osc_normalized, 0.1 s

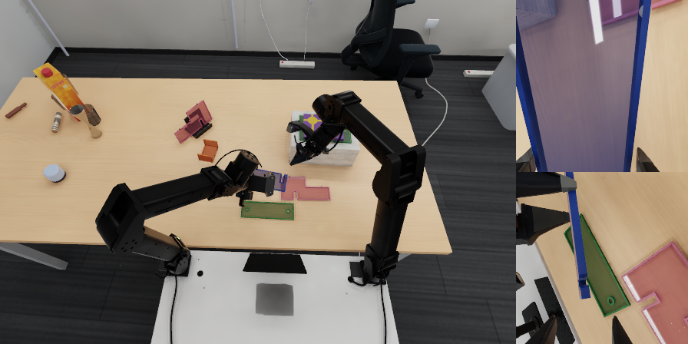R 296 -61 162, -28 60 -75, 63 -47 -61, 32. L 278 79 91, 57 -30 -76, -77 12 -62, 58. Camera -189 31 905, 51 3 -86, 4 -100 -2

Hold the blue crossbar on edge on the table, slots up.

[0.005, 0.024, -0.004, 0.010, 0.016, 0.022, 0.28, 0.000, -0.005, 0.005, 0.001, -0.014, -0.017, 0.59]
